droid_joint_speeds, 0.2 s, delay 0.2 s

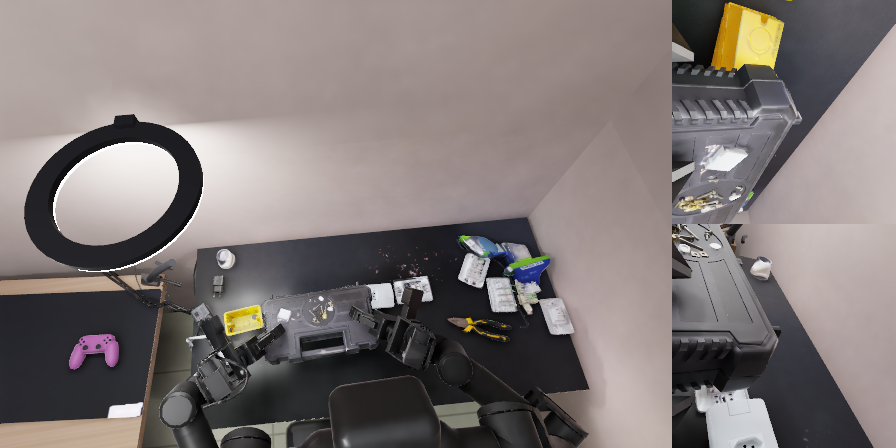R joints 4 -38 32 -132 -91 18 -44, 359 -33 180, 62 53 -58, 1 -74 -67, 83. L joints 17 14 34 -124 111 81 39, 326 219 184, 57 -58 -58, 6 -67 74, 73. Camera 59 53 1298, 46 -3 -89, -10 -99 -2

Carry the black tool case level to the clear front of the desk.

[0.82, -0.09, -0.11, -0.04, 0.57, -0.21, 0.48, 0.28, 0.58, -0.37, 0.06, -0.54, -1.65, 0.02, -1.71, 0.38]
